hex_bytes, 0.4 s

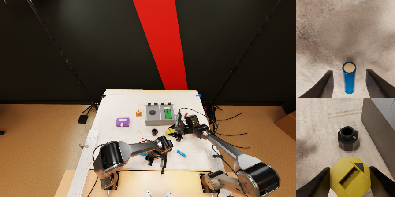R 134 774 339, -73 65 21, 27 0 96, 46. L -28 847 209, -41 91 9, -19 1 -98, 39. Camera 876, -2 77 63, 100 3 0

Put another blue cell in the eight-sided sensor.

800800800800800800FFF7FC7FD853800800800996
